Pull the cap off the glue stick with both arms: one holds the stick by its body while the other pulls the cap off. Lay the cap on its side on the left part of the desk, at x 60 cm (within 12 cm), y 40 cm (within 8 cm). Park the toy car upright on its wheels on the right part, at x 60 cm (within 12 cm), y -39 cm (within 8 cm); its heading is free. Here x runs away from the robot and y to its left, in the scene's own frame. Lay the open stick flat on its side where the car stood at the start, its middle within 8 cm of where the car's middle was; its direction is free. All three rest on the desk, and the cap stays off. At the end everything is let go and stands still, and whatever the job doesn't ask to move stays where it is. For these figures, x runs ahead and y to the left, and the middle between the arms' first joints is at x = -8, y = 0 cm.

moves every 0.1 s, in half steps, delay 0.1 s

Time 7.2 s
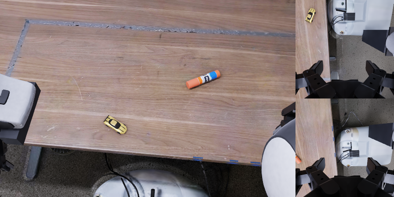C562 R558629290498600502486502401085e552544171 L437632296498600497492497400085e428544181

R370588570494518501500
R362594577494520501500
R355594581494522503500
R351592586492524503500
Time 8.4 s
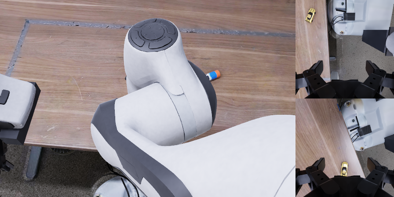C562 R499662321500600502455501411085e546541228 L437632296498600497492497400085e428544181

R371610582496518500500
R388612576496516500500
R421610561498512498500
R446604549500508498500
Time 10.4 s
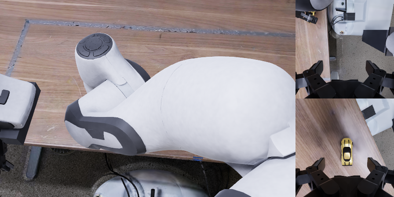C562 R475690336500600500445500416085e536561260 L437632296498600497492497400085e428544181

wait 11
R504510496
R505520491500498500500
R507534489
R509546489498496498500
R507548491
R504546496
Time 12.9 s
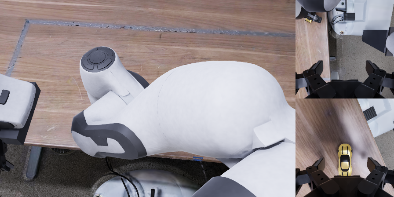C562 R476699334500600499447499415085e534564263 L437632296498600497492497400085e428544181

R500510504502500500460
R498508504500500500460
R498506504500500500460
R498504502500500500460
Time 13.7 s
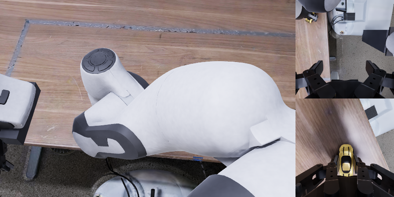C562 R476700334500600500447500415028e534565263 L437632296498600497492497400085e428544181

R500500500500500500472
R500500500500500500472
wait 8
R500484500
R500466500
R512440501
R526416502
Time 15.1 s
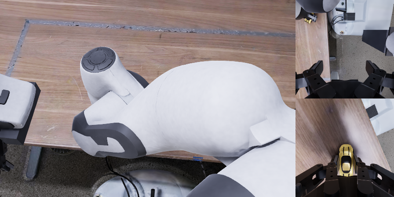C562 R476699335500600500447500415028e534564263 L437632296498600497492497400085e428544181

R569408506498490498490
R608406512496482500490
R646428517494472501490
R672452515492466503490
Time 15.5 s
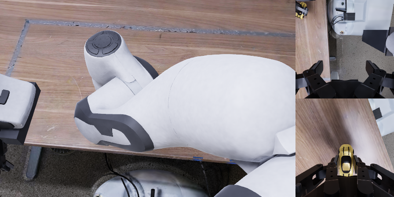C562 R483689341501600503451503413028e538560260 L437632296498600497492497400085e428544181

R680474510492460503490
R675486506492458503490
R667488507492456505490
R658488510495454507490
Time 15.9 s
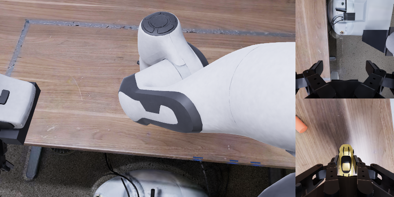C562 R511686348503600502469502405028e548557258 L437632296498600497492497400085e428544181

R656484514495452507490
R654484516495450507490
R652484520497450506490
R651484525497450506490
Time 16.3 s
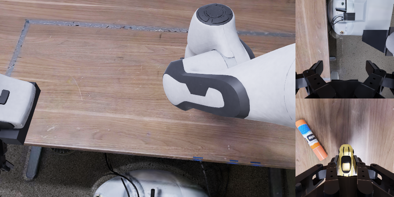C562 R537686354503600501493501400028e558557259 L437632296498600497492497400085e428544181

R649486531497452506490
R650492535495452507490
R650498539495454507490
R650504543495456507490
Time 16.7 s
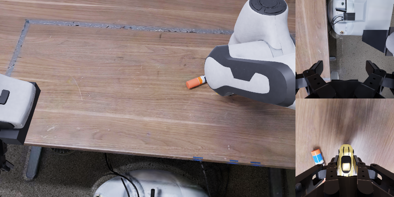C562 R563684359503600502518501402028e567558259 L437632296498600497492497400085e428544181

R653508546495460507490
R653512548495462507490
R645524547495472507490
R635538546497480506490
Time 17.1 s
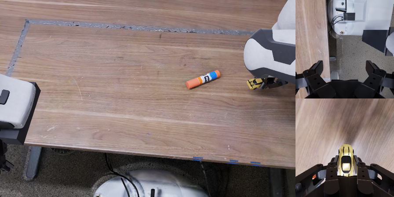C562 R584684364503600501535500406028e576562261 L437632296498600497492497400085e428544181

R600556537497488506490
R569568528497492506490
R534564519497494506490
R511556513498496504490
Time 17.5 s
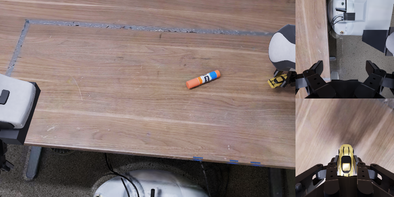C562 R604692370502600500541500409028e584573266 L437632296498600497492497400085e428544181

R503538508
R501524506
R501512506
R503506506
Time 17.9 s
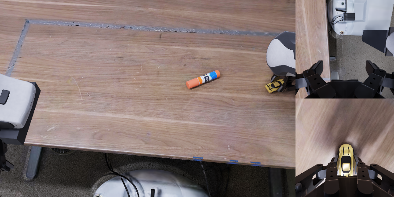C562 R605700370500600499541499409028e585578269 L437632296498600497492497400085e428544181

R503502506
R503500506
R503500506
R503500506
R503500506
hold
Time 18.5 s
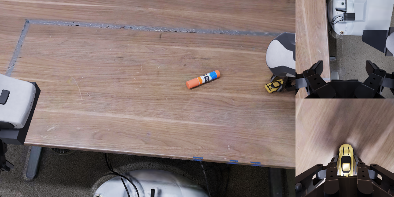C562 R605700371500600500542499409028e586579269 L437632296498600497492497400085e428544181

hold
hold
hold
hold
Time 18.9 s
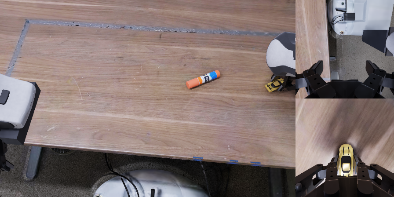C562 R605700371501600500543500410028e586579270 L437632296498600497492497400085e428544181

hold
R498500498498500500521
R498500498498500500521
R498500498500500500521
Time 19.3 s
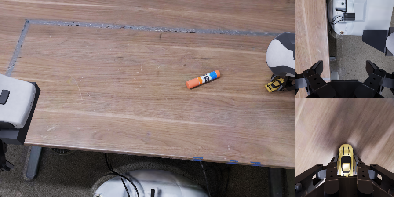C562 R605700371501600500543500410031e586579270 L437632296498600497492497400085e428544181

R498500498500500500514
hold
hold
hold
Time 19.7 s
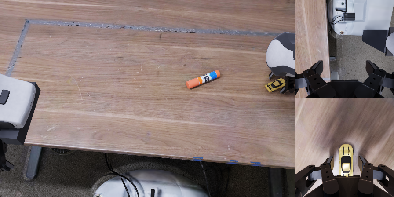C562 R605700371501600500543500410049e586579270 L437632296498600497492497400085e428544181

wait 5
R498486498500500502536
R498470498500500502536
R488448499500500502535
R480424500498500500523
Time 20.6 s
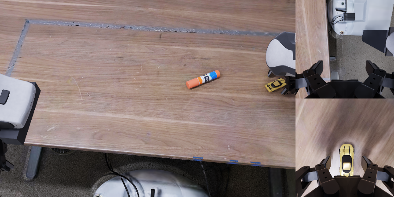C562 R605700371500600500543500410062e586579270 L437632296498600497492497400085e428544181

R446416503496500504510
R414414502495502507500
R376432505491504511500
R348450506489506515500
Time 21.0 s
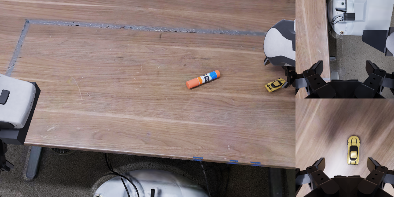C562 R598691374500600501545501411085e583575268 L437632296498600497492497400085e428544181

R336470507488506519500
R334482511488506521500
R352488511488506519500
R369494514490506519500
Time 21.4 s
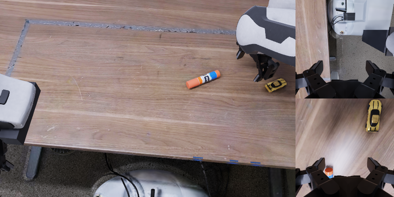C562 R574686376493600496545500411085e577574270 L437632296498600497492497400085e428544181

R391502516491506515500
R407510516493506515500
R435518512493508511500
R453520508493508511500
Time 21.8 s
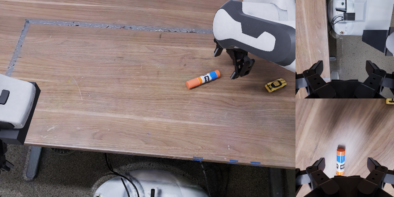C562 R558687378488599494546500411085e572575272 L437632296498600497492497400085e428544181

R472514505495508509500
R482506504495506507500
R488498503497506506500
R488494503497506506500
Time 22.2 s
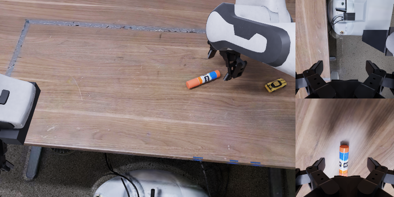C562 R555689378487599493545500411085e571577274 L437632296498600497492497400085e428544181

R488494503497506506500
R488494501497506506500
R490496501496504504500
R492498501
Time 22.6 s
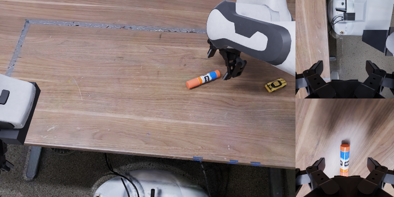C562 R554689378485599493544500410085e571578274 L437632296498600497492497400085e428544181

R496502500
hold
hold
hold
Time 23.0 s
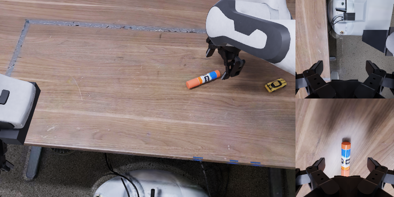C562 R553689379484598492543500410085e571578274 L437632296498600497492497400085e428544181

hold
hold
hold
hold
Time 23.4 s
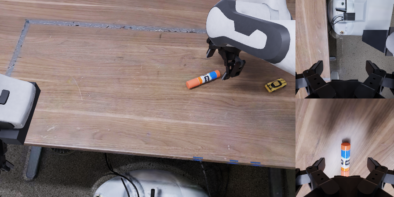C562 R553689379484598492543499410085e571578274 L437632296498600497492497400085e428544181

hold
R498510498
R498522498500502500500
R496536498
R494548499500504500500
R494550501
R494546505
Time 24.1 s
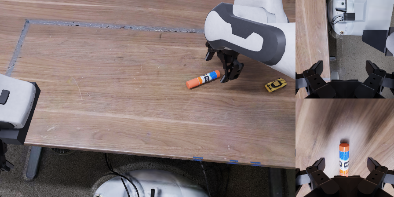C562 R553693377485598490542498409085e571580275 L437632296498600497492497400085e428544181

R495536507
R497526508
R497518508
R499514510506502499500
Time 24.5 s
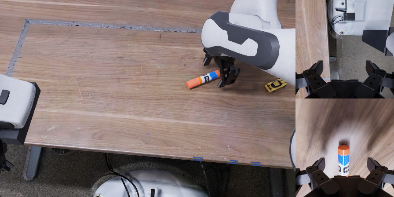C562 R552698377484598490542497409085e570582277 L437632296498600497492497400085e428544181

R499510510506502499500
R501508508
R501506508
R501506506
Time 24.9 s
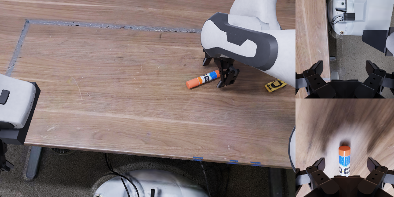C562 R552699377484598491541498409085e570583277 L437632296498600497492497400085e428544181

R500506504504500500460
R500504500502500500460
R500502498500500500460
R500500496500500500460
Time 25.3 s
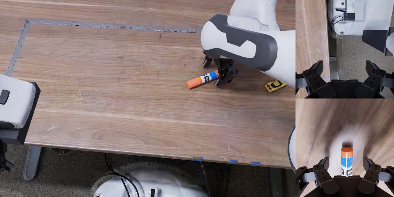C562 R552700378484598492541500409061e570583277 L437632296498600497492497400085e428544181

R502500496500500500460
R502498498500500500460
R502498496500500500471
R502498496500500500478
